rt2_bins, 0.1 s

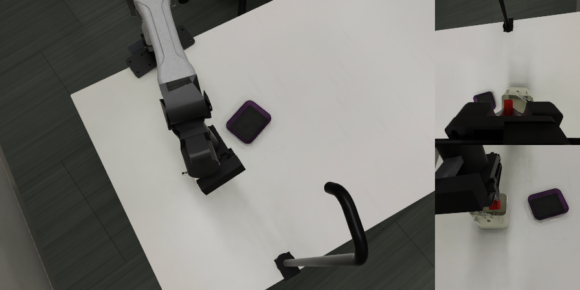R 362 -79 152, 36 17 -92, -8 -97 -21, 17. Camera 569 -225 1041, -23 18 -96, 59 81 1

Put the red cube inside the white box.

0 126 129 117 128 131 128 249
